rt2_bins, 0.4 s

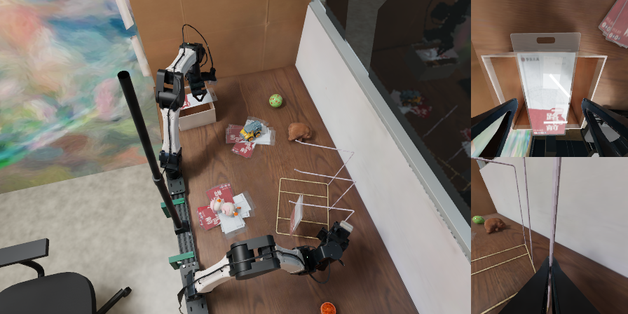R 568 -175 149, 78 61 -16, 62 -79 -1, 3. L 179 586 144, 1 -1 -100, 8 -100 1, 91. Camera 101 -458 1240, 13 51 -85, 97 -24 0

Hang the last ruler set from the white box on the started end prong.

0 128 128 128 128 128 128 255 127 128 128 128 128 128 0
